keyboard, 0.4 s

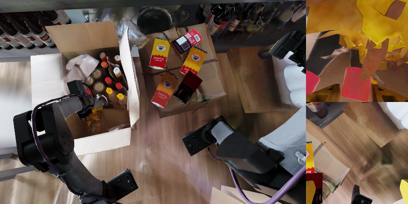R 379 386 201, 26 89 38, 81 1 -58, 93. L -380 794 147, -42 91 4, 40 23 -89, 31. Camera 1026, -1 97 23, 100 1 0

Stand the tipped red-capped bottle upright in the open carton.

L> d31 r7 w20 x2
